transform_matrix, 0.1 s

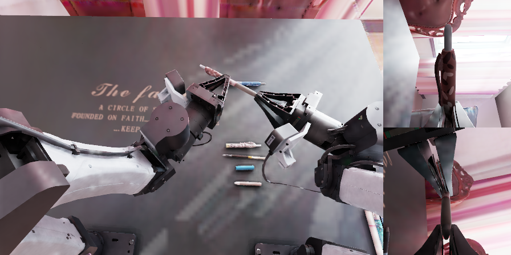R 304 -126 175, 54 84 -1, 21 -12 97, 9. L 343 -48 175, 85 -53 0, 0 0 100, 9. Camera 59 -11 557, 41 6 -91, 7 -100 -3
right matrix: -0.817 0.206 0.538 0.304 0.524 -0.121 0.843 -0.126 0.239 0.971 -0.009 0.175; gripper: 0.009
left matrix: 0.526 0.000 0.851 0.343 0.851 -0.004 -0.526 -0.048 0.003 1.000 -0.002 0.175; gripper: 0.009

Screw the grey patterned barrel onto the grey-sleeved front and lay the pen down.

right matrix: -0.725 0.433 0.536 0.304 0.466 -0.266 0.844 -0.125 0.508 0.861 -0.009 0.175; gripper: 0.000
left matrix: 0.569 0.002 0.822 0.336 0.822 -0.009 -0.569 -0.058 0.007 1.000 -0.007 0.175; gripper: 0.000
